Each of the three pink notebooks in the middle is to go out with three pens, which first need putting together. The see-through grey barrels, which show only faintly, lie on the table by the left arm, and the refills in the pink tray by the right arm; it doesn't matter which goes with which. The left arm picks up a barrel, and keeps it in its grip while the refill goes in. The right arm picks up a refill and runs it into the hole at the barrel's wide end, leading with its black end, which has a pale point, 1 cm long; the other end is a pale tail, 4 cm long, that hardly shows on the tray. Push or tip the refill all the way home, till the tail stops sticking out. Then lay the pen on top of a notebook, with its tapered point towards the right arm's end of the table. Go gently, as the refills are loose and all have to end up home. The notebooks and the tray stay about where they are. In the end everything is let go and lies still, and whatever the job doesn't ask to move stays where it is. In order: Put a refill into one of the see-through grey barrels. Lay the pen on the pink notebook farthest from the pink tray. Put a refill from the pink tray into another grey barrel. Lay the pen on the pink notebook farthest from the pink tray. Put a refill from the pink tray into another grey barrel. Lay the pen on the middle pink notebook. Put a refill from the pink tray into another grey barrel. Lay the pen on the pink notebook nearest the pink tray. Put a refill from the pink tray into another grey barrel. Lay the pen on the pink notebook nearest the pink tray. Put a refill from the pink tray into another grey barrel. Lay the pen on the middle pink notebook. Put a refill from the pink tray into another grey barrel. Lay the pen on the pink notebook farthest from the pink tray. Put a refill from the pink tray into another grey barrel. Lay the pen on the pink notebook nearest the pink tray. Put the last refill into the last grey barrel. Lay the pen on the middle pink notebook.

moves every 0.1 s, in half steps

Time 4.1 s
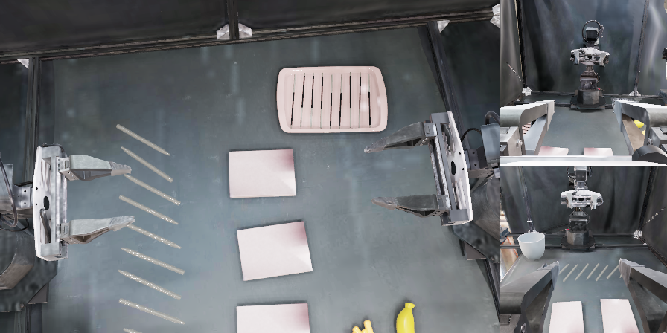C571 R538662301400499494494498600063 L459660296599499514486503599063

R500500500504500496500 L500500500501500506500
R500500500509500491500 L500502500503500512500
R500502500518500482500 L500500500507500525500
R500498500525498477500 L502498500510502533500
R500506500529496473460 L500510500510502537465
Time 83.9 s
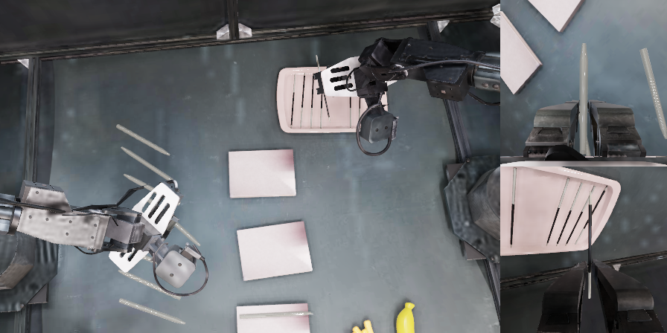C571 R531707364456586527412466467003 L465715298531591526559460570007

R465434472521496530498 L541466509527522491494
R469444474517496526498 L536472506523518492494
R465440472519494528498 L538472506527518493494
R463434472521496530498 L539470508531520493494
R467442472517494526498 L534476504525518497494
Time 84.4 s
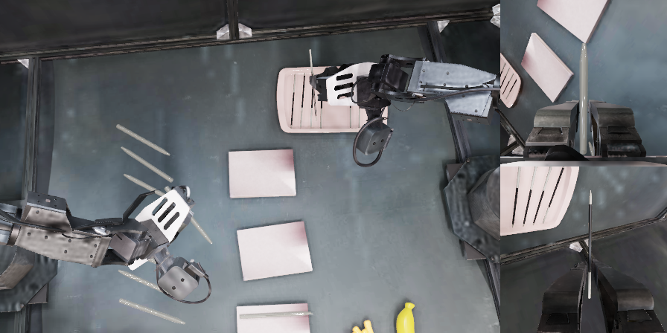C571 R525695359440570538421454460003 L472708300541583538566444551007

R465440470519492526498 L536474506527518497494
R463432470523494531498 L541470509531520495494
R467442470521492525498 L534476506525516497494
R463438468522490523498 L536474504527516497494
R463430468524492523498 L542470507530518497494
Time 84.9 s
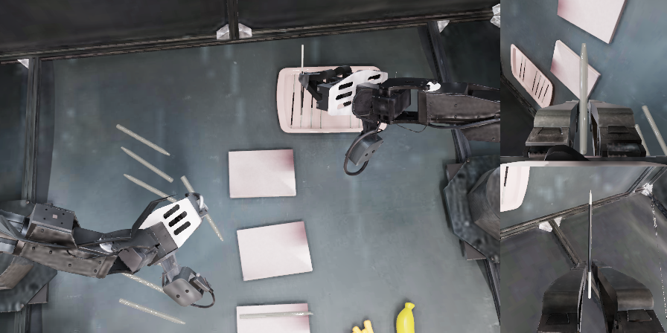C571 R519683354428552545431444454003 L479702301548573548570435530007

R469442470520494518498 L536474504527514497494
R467438468515494510498 L536472504528514497494
R465430468509496507498 L542468507532516498494
R467434474503498508498 L534474504526514499494
R465432470499498506498 L536474504523516507494
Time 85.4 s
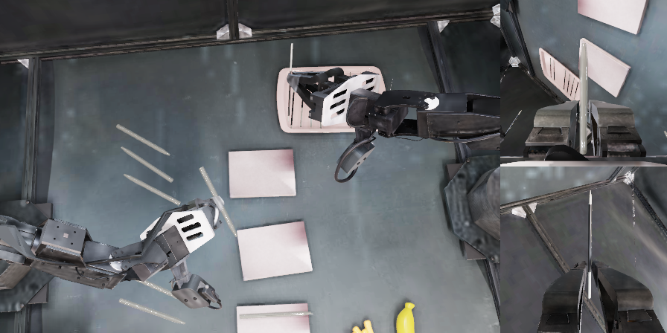C571 R513672348424545547435445447003 L486696303554562556572431508007

R463424470 L540470506525520513494
R467436472 L534474506521516510494
R463436468497500506498 L535472508519516512494
R463432468 L539470510520518516494
R467440470 L531474511517514514494
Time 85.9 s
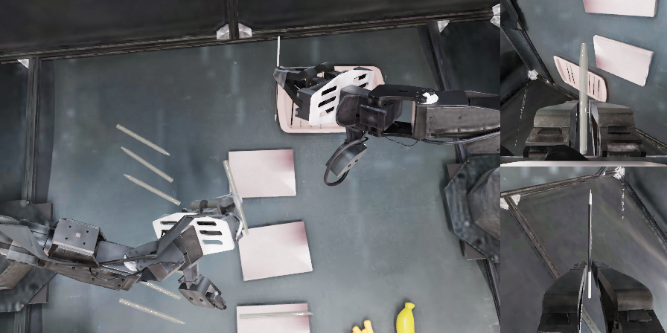C571 R508660343424544548435445448003 L494690303556559557579440485007

R471450471 L533474514518516518494
R471452469 L539468512522520523494
R474468465 L537470514522520523494
R481482468 L529476511518518518494
R485490476 L521482510515514514494
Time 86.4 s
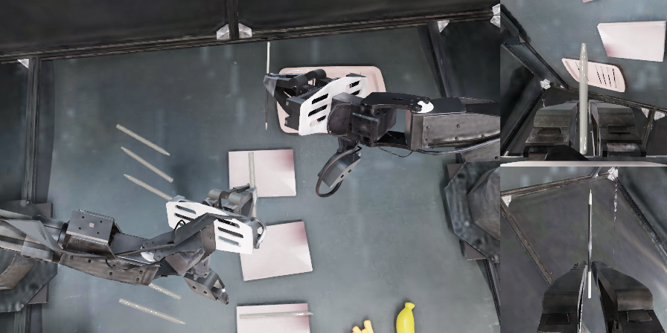C571 R504656338424545547435445448003 L500685304556560558583457464007

R488492481 L515488508509508507494
R490494481 L511492507506504505494
R490498481 L507494507506502505494
R492500483 L505496509506502503494
R494502485 L505498509
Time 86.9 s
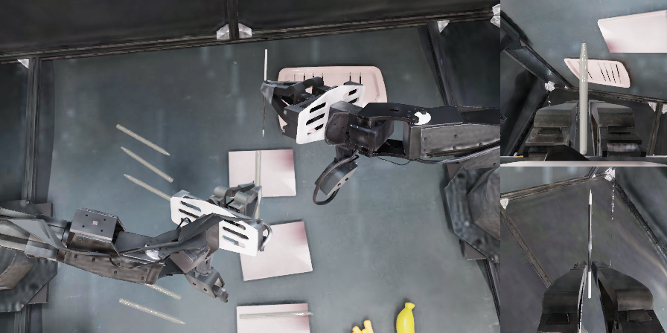C571 R503657335424544548435444448003 L501683304556559558583462459007

R493502487 L503500508
R495500489 L503498508
R495500489 L501500508
R495498491 L501500506
R495496491
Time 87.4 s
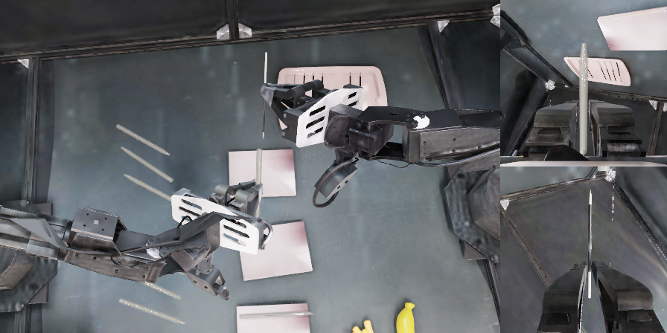C571 R503658335424544548435444448003 L502683305556559558583462459007

R495496491
R495496491
R495496493
R496494496
R496496500
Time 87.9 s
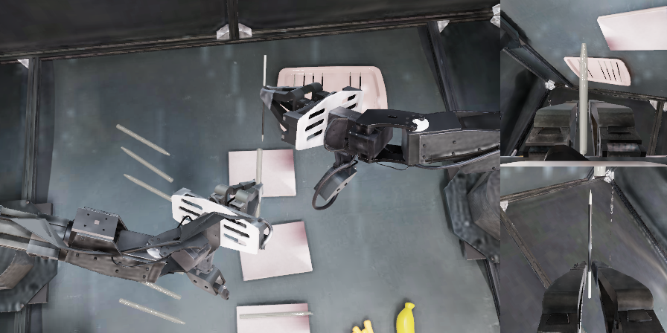C571 R503658334424544547436444448003 L502683305556559558583462458007

R496496500
R498494500
R498494500
hold
hold
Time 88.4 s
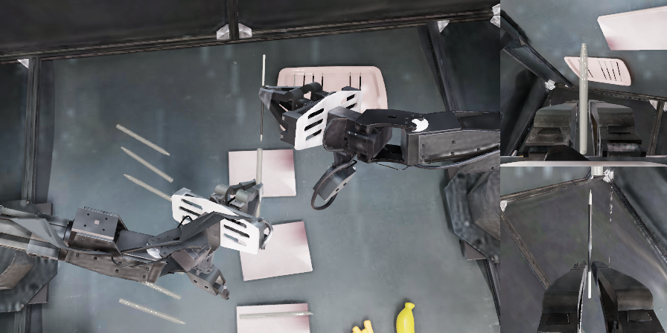C571 R503657334423543547436444448003 L502683305556559558583462458007

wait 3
R500500500
R500498498
R500498496
R498498496
R499502492
R499506490
R499510488
